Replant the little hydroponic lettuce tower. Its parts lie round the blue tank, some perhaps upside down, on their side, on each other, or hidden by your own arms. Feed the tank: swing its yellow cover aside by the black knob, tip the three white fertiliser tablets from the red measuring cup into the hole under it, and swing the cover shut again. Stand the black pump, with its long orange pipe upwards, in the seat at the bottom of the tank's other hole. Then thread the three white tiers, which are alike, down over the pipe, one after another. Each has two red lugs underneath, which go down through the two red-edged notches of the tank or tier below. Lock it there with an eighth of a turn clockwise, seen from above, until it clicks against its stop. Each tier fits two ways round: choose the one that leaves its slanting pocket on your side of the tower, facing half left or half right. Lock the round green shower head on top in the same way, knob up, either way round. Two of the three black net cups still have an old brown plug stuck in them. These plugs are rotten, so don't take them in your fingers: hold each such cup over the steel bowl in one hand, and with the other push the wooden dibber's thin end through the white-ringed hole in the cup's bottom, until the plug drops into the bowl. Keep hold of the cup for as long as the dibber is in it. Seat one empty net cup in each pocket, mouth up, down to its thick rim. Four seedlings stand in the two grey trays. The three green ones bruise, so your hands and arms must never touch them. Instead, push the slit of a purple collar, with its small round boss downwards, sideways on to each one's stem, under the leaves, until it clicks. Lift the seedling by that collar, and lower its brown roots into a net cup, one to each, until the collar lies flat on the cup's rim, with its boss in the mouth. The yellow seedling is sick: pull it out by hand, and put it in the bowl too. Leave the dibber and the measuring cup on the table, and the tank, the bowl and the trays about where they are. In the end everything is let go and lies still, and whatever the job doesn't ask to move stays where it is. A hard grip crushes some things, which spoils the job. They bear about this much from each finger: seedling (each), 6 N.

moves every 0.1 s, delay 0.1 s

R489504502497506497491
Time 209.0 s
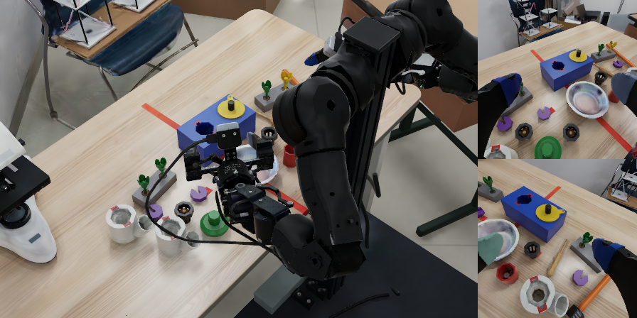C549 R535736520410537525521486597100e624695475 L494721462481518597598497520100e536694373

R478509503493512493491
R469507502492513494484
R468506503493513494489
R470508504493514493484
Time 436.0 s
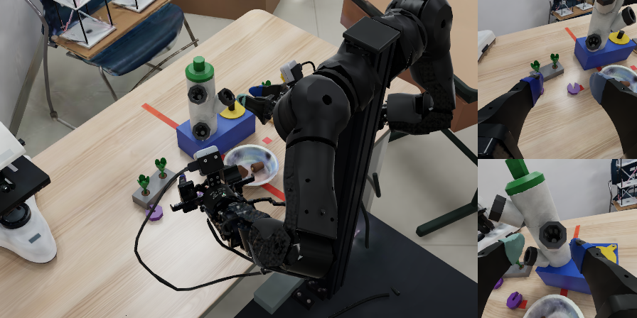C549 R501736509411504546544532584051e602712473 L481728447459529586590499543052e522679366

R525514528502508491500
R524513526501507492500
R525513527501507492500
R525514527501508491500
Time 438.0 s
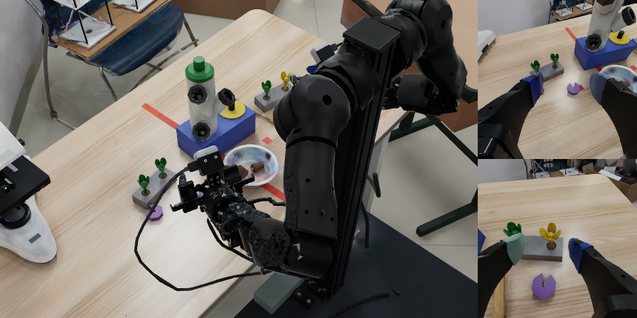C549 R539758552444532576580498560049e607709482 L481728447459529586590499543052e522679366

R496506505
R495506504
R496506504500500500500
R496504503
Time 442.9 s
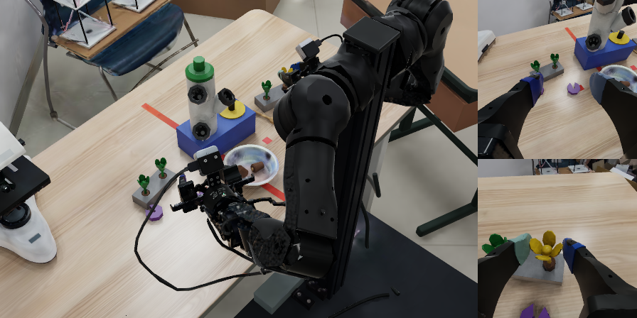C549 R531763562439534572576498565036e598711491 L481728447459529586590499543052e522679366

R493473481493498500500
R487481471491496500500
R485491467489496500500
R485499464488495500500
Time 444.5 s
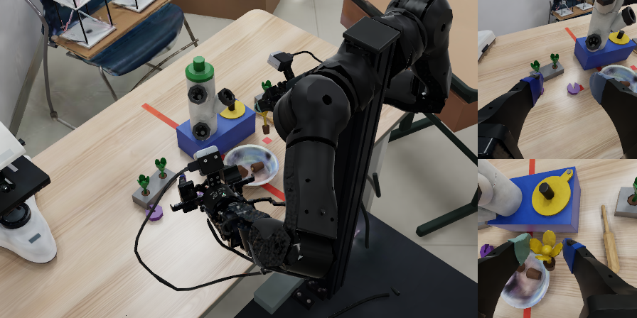C549 R513757514433569528564533569036e601711484 L481728447459529586590499543052e522679366

R484497466488496499500e485507489
R484499468488496500500e485507487
R486502471489497500500
R489503477491497500500
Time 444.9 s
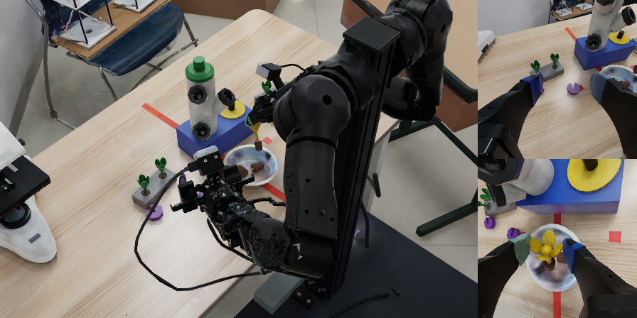C549 R508756500433574512560544567036e596714481 L481728447459529586590499543052e522679366

R492503479492498499500
R495507489496499499500
R497510495
R499512498
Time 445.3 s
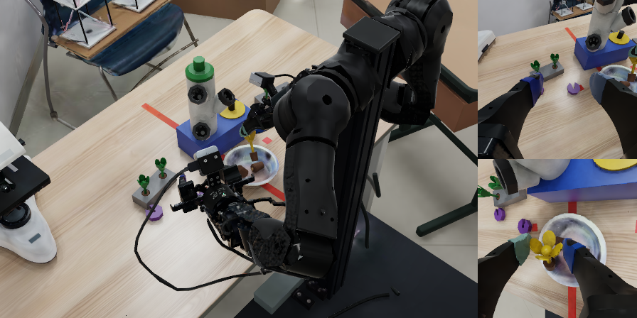C549 R505758493434575505559548564036e593715479 L481728447459529586590499543052e522679366

R499510498
R500509497
R500508498
R499508497
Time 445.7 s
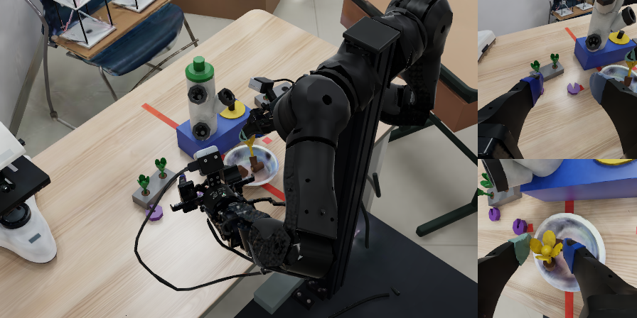C549 R505762493434575505559548565036e592715479 L481728447459529586590499543052e522679366

R499508497499499500500
R499505497
R500502499
hold
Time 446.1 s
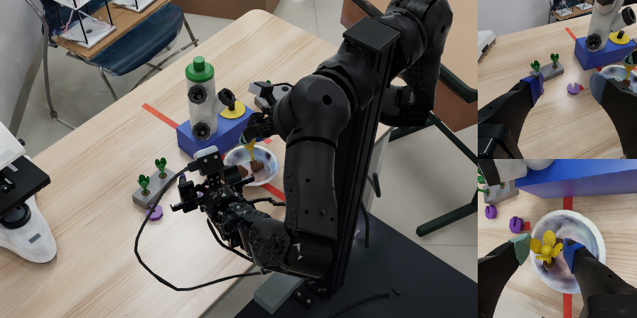C549 R505764493434575504559548565036e592715479 L481728447459529586590499543052e522679366

hold
R500502500
R501505501499501501500
R502508501
R503509501
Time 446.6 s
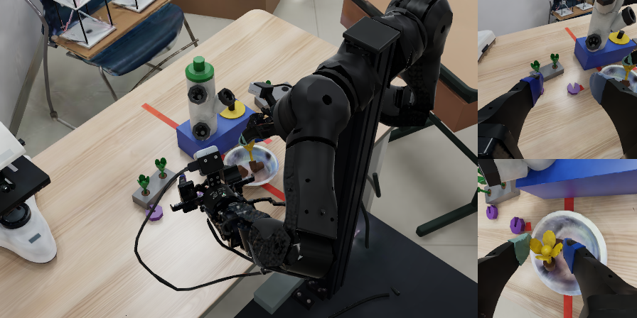C549 R505765493433574504558549564036e592715479 L481728447459529586590499543052e522679366

R503507501
R501507501
R500508501
R500508501
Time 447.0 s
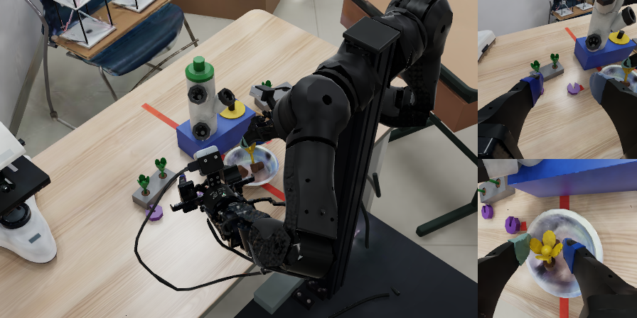C549 R506768493434575503559549564036e592715478 L481728447459529586590499543052e522679366

R499507500
R499507501
R499507500
R499505500
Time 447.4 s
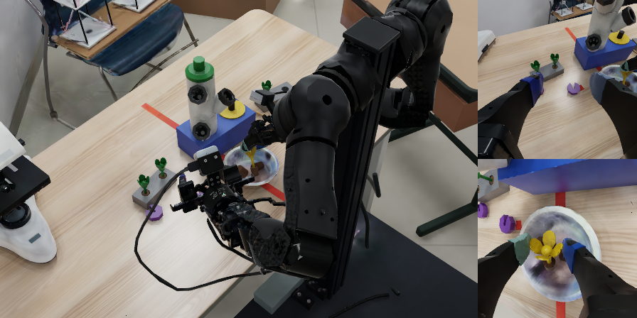C549 R506771493434575503559549564036e592715478 L481728447459529586590499543052e522679366

R498502500
Re500500505
Re501500505
hold
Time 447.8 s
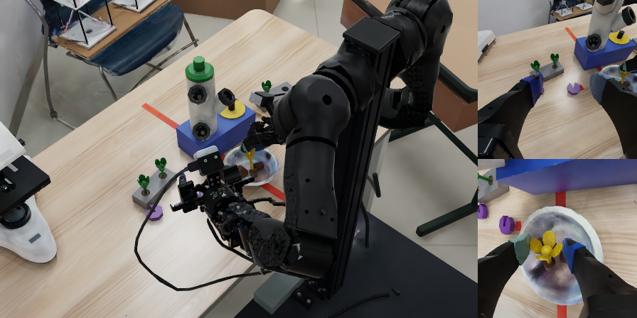C549 R505772492433574503559550563036e591715478 L481728447459529586590499543052e522679366

hold
hold
R500500500499500500514
R500500501499500500514
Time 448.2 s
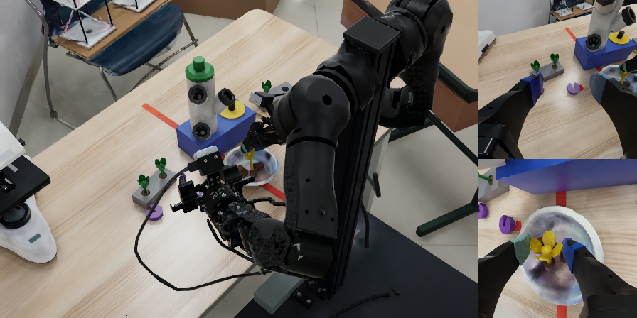C549 R505772492433574503559550563038e591715479 L481728447459529586590499543052e522679366

R501500501500500500509
hold
hold
hold
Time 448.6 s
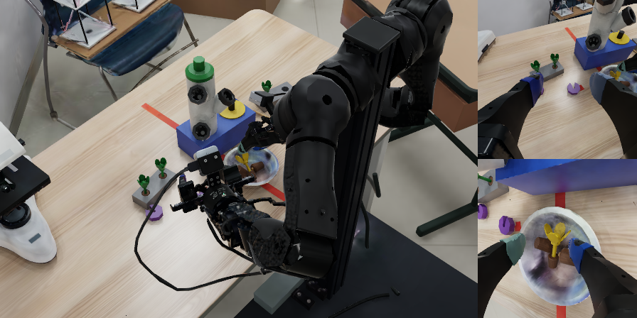C549 R505772493433575503559550563049e592715479 L481728447459529586590499543052e522679366

hold
R505492500
R510484502501501499500
R512475501
R513470500
R507480500
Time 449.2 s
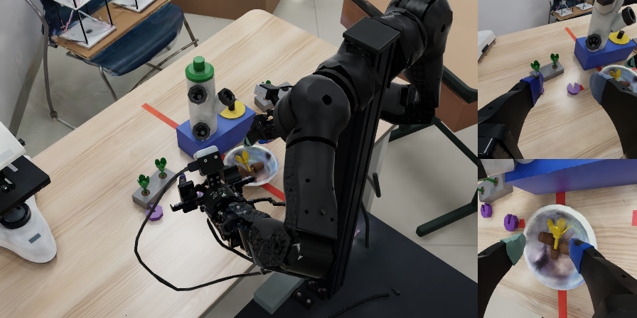C549 R509765493434575504560549563049e595714480 L481728447459529586590499543052e522679366

R502492500
hold
hold
R511502511504503498500
R521503523508506495500
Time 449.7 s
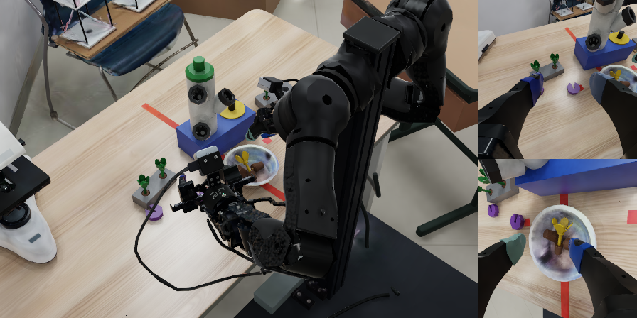C549 R510761494434575505560549563049e598713480 L481728447459529586590499543052e522679366

R524504527509507494500
R522502527509506495508
R524503528509507494508
R522503527509507495505
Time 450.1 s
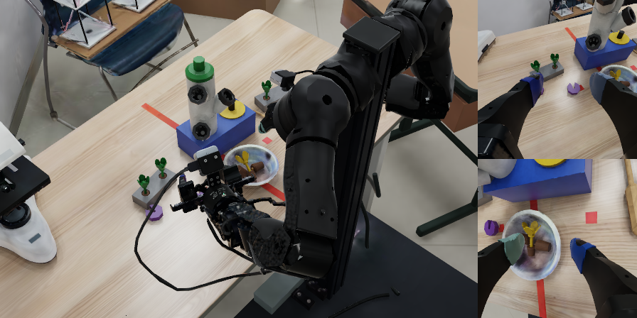C549 R520763504441579519569536563054e602711481 L481728447459529586590499543052e522679366

R522502525509506495500e507498492
R524503527509507494500e506498490
R522503524507507495500
R522504523508507494500
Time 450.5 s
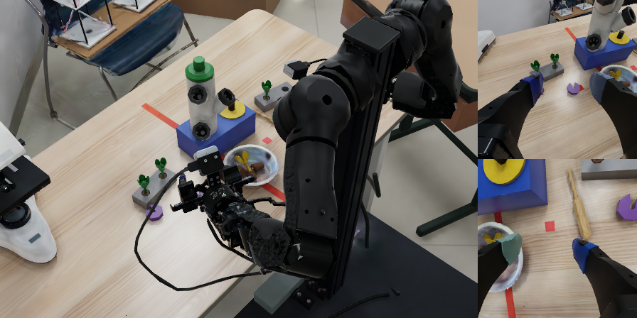C549 R529764516450579535577522560057e606710479 L481728447459529586590499543052e522679366

R525505526509507493500
R525505526508507494500
R525505526508507494500e500501490
R523505525508506494500e497502488
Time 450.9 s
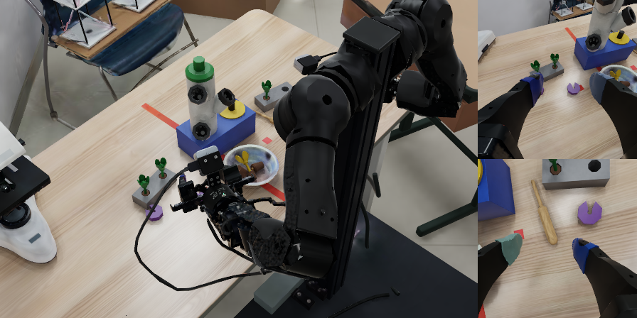C549 R538765527460578548583509555057e607709479 L481728447459529586590499543052e522679366

R520506520506506495500
R515505514505504496500
R507508510503503498500
R501511508
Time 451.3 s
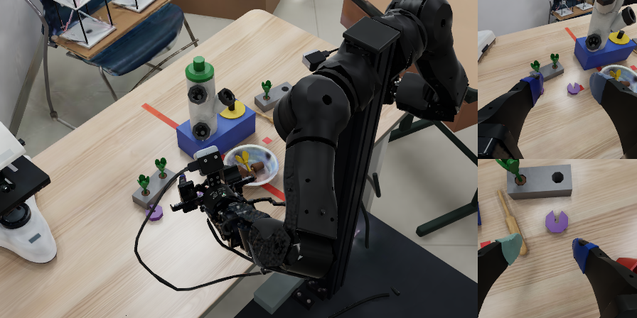C549 R546767534468576557587499550057e606710477 L481728447459529586590499543052e522679366

R499511506e489506495
R497508506e489506494
R498508505
R498506506
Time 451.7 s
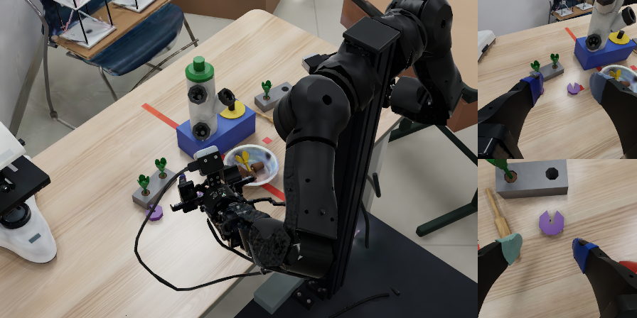C549 R546771536470576557587498549057e604711476 L481728447459529586590499543052e522679366

R498506505
R498506504
R498505503
R498502502
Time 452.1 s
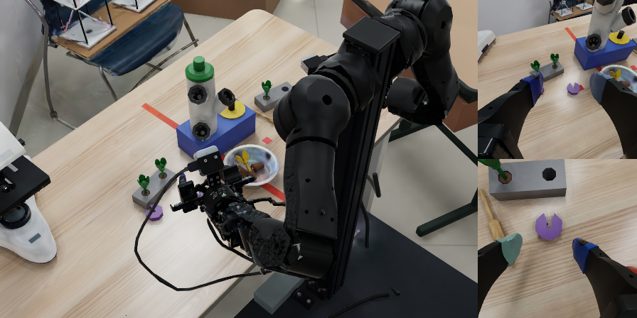C549 R546773538470576558587498549057e602712477 L481728447459529586590499543052e522679366

hold
hold
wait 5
R497508503
R495514506
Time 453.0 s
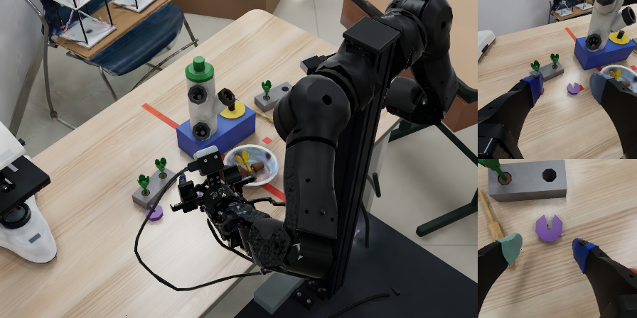C549 R545774539470575558587498548057e601712477 L481728447459529586590499543052e522679366

R495516505500501500500
R496513504
R496511503
R497509503
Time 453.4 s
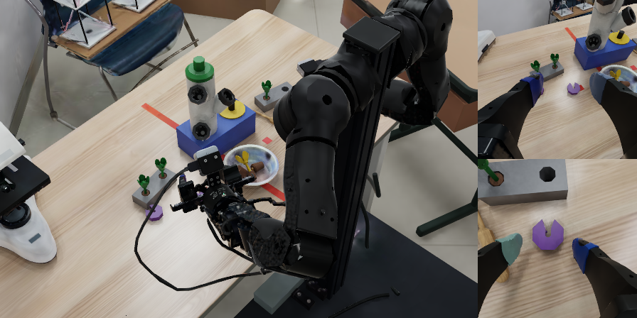C549 R543779541470575559588498547057e597713478 L481728447459529586590499543052e522679366

R498508502
R498506501
R498506502
R497506502
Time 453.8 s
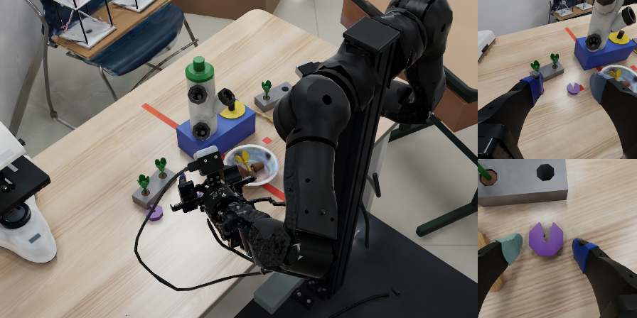C549 R543782543470575559588498547057e595714480 L481728447459529586590499543052e522679366

R498506501
R499503500500499500460
R499501499500499500460
R500500499500500500460
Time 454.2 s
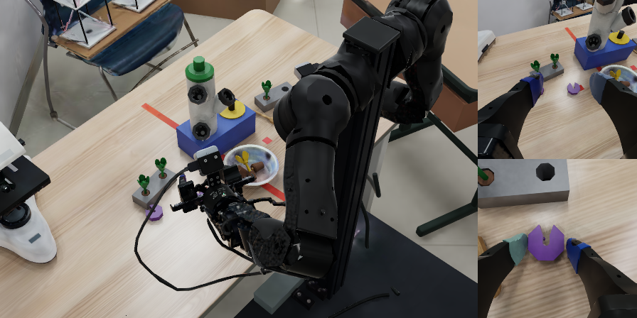C549 R542783543470575559588498547041e594714480 L481728447459529586590499543052e522679366

R500501499500500499463
R500501499500500499463
R500500499500500500463
hold
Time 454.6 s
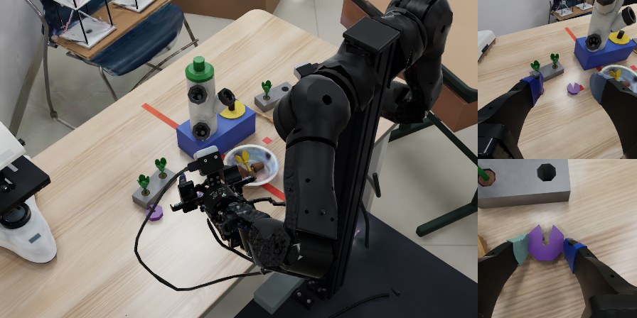C549 R542783543470575559588498547038e594714480 L481728447459529586590499543052e522679366

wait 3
R501491501
R503482502501501499490
R494472500501498500490
R487467498501495500490
R476478497501492501490
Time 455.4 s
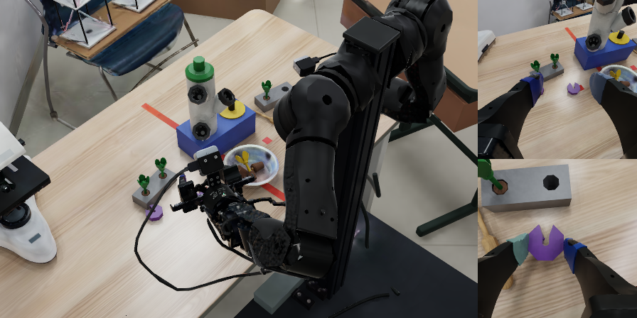C549 R541776543470576558588498548038e596714480 L481728447459529586590499543052e522679366

R473493496500491501490
R476501496499492500490
R481501498500494500490
R484501497500495500490
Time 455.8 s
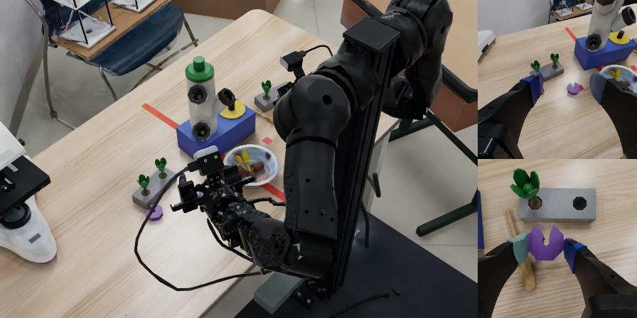C549 R532773541463575555582498557038e594714483 L481728447459529586590499543052e522679366

R490501498
R493502502
R495503505
R494503505
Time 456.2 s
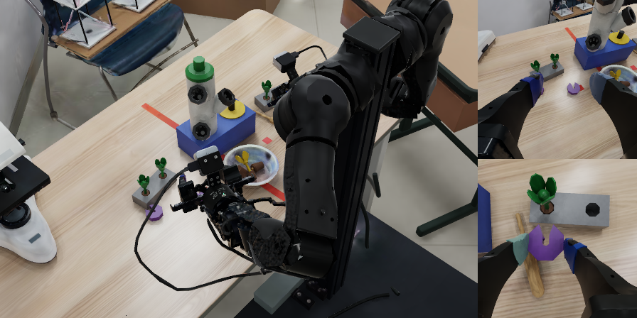C549 R528774541462576553580499560038e591714484 L481728447459529586590499543052e522679366

R494502505
R494502505
R494502505
R495502504
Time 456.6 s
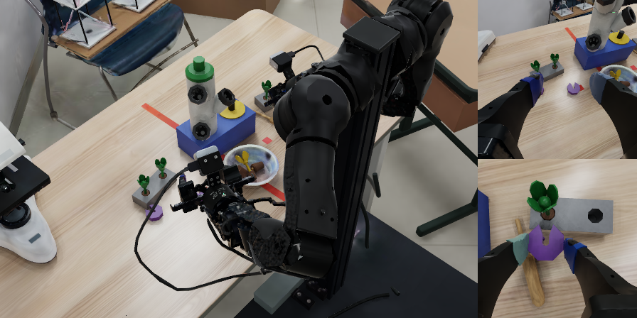C549 R526775543462576553580498560038e589714486 L481728447459529586590499543052e522679366

R497501502
hold
hold
hold
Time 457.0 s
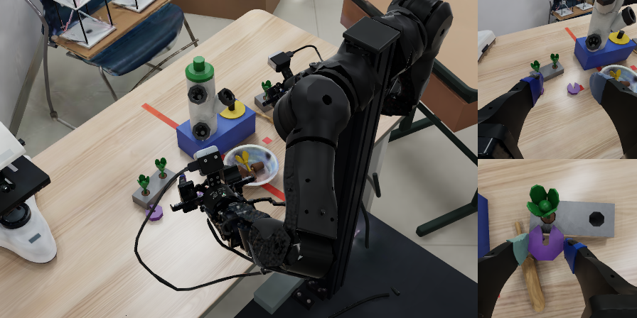C549 R526775544462576553580498560038e587714486 L481728447459529586590499543052e522679366

R498500503
R496502505
R497502505
R496502504499499501490
R496501505
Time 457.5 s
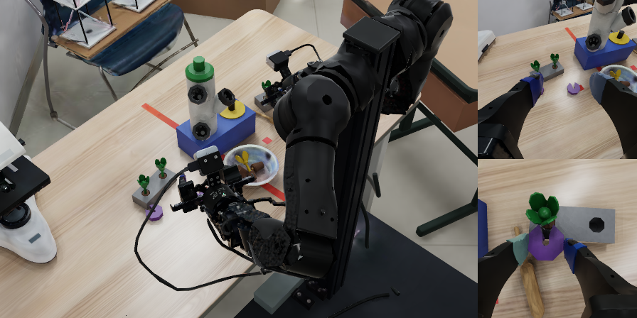C549 R524776545461576553580499560038e586714487 L481728447459529586590499543052e522679366

R497501506
R497500506
R497500506
R497500505
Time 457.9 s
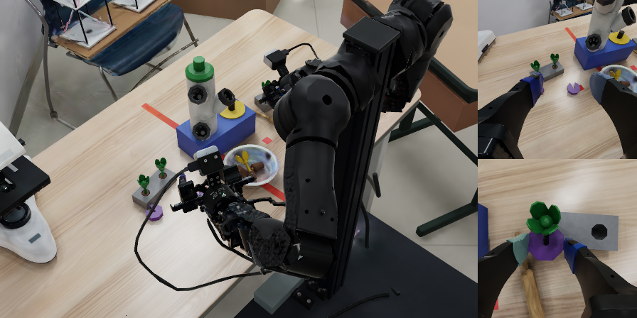C549 R523776547461576552579499561038e584714489 L481728447459529586590499543052e522679366

R497500505
R496500506
R496500505
R497500504
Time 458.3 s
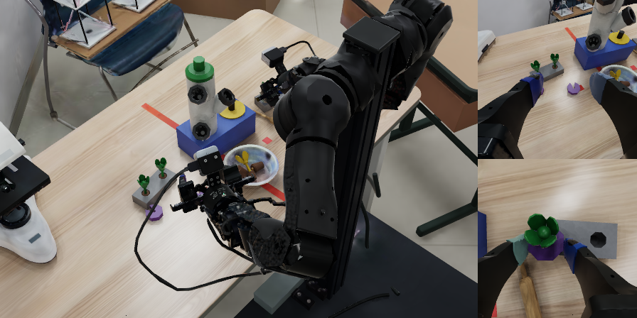C549 R521776549461576552579499561038e583714490 L481728447459529586590499543052e522679366

R497500504
R496499505
R496499505
R497500503
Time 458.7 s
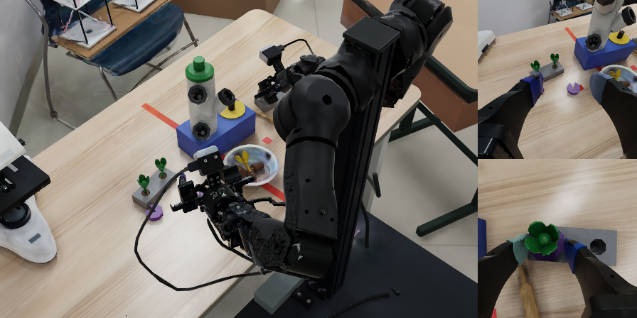C549 R520776551461576552579499561038e581714492 L481728447459529586590499543052e522679366

hold
hold
hold
hold
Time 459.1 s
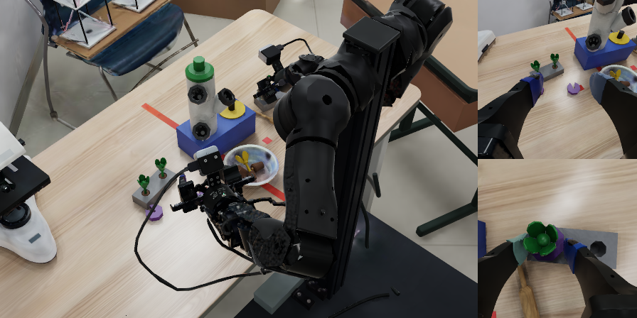C549 R520776551461576552580499561038e580713492 L481728447459529586590499543052e522679366

R502496500501501500490
R505493499
R504488500
R503485500
R502481502
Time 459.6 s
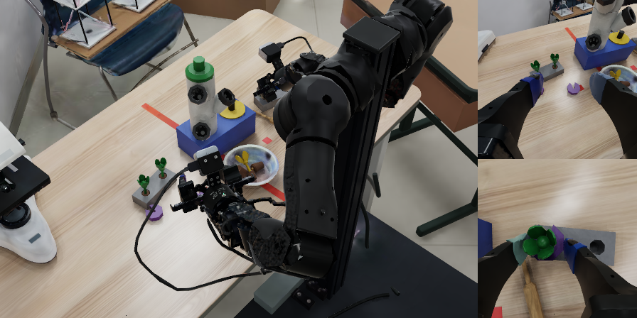C549 R519773550460575552580500560038e582714491 L481728447459529586590499543052e522679366

R503480502
R502473496501499502490
R499466489501498505490
R493464477503495511490
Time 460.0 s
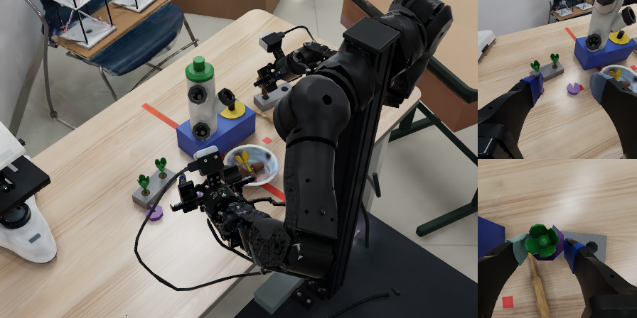C549 R519763549458574552579501562038e585713491 L481728447459529586590499543052e522679366

R489466468504492516490
R491470462503491517490
R492470463503491517490
R491469463504491517490
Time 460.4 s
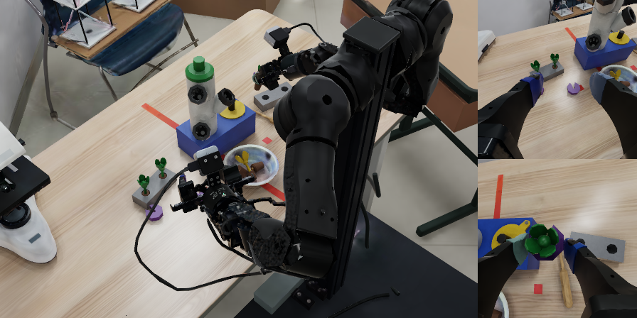C549 R514750538438561550570513570038e593714484 L481728447459529586590499543052e522679366

R490469462503491517490
R490470461503491516490
R490470461503491516490
R490470462503491516490
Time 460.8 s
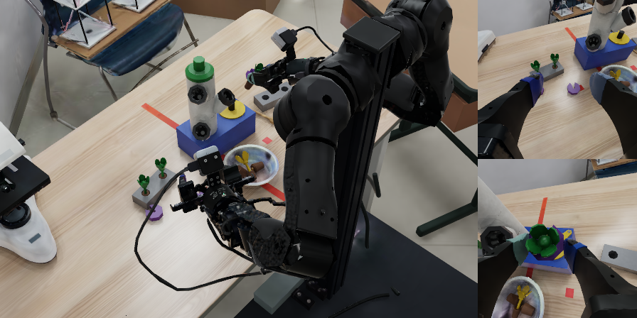C549 R508737524420541544556525579038e600712476 L481728447459529586590499543052e522679366

R491470463503492517490
R492485476502495510490
R494500489500498503490
R495506498
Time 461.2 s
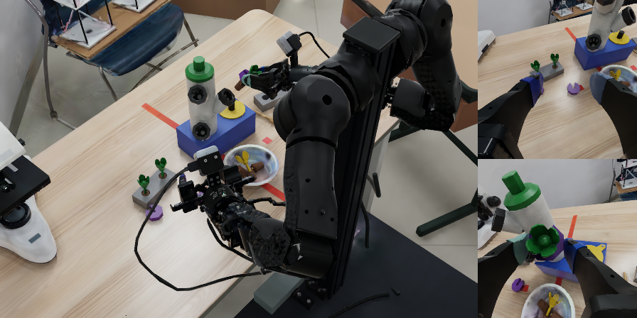C549 R503728512410524538544531584038e603711472 L481728447459529586590499543052e522679366

R495506499500499500490
R494505498
R494505498501499501490
R496504498
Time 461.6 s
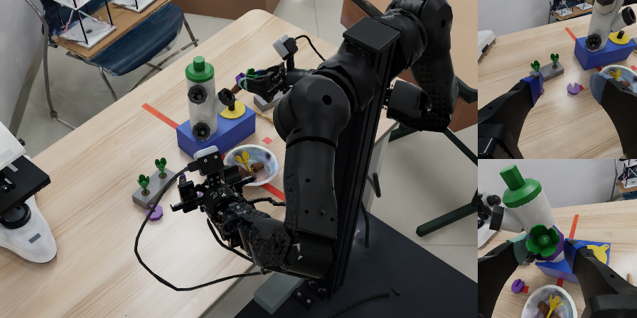C549 R501730512410523537543531585038e602712472 L481728447459529586590499543052e522679366

R499503499
hold
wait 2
R498502501
R496505501
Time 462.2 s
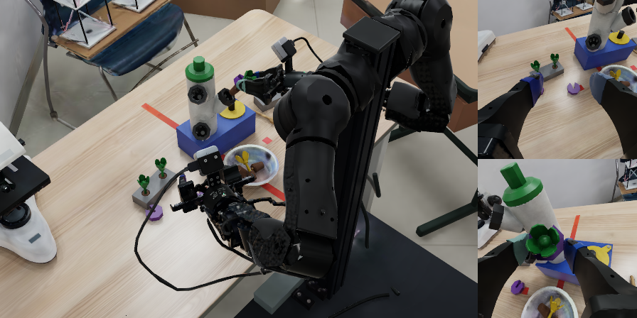C549 R500731511410522537542531585038e601712472 L481728447459529586590499543052e522679366

R496505501
R497505500
R496505500
R496505500
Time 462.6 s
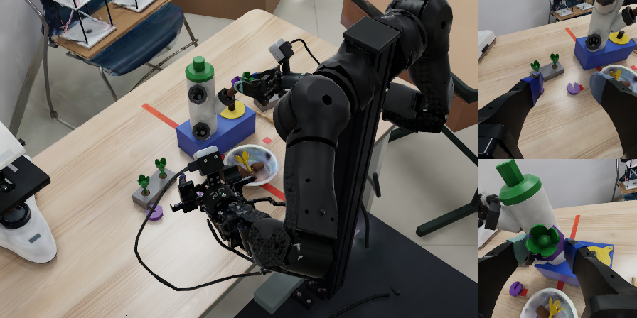C549 R498732512410522537542531585038e599713472 L481728447459529586590499543052e522679366

R496505500
R496506500
R497505500
R497505500e498501507
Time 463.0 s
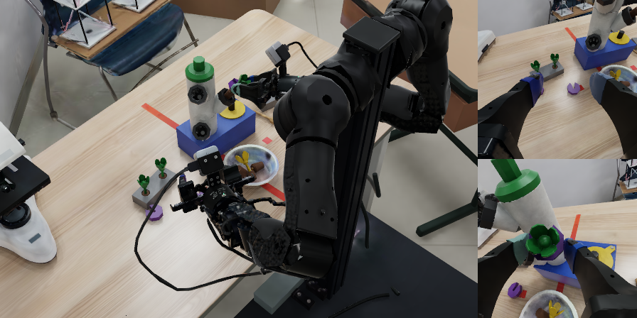C549 R497734512410522537542531585038e598713473 L481728447459529586590499543052e522679366

R496506500e498501507
R497506500
R497506501
R497506501
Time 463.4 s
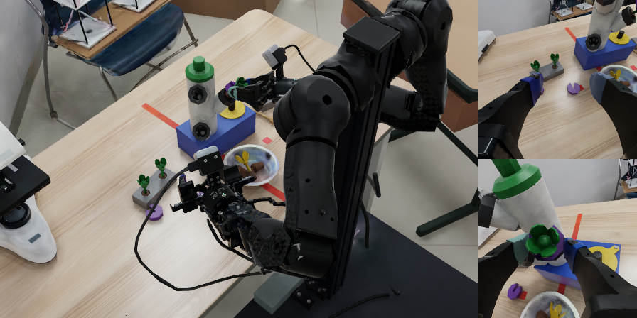C549 R495736511409522536542531585038e597714474 L481728447459529586590499543052e522679366

R498506501
R497505500
R496504500
R496505500
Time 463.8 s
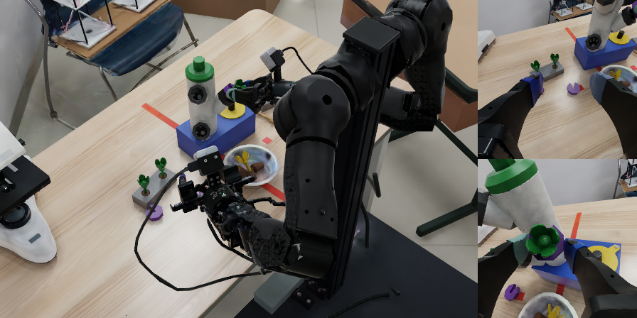C549 R494738512410522537542531585038e595714474 L481728447459529586590499543052e522679366

R497505500
R498504500e500500506
Re501500506
hold
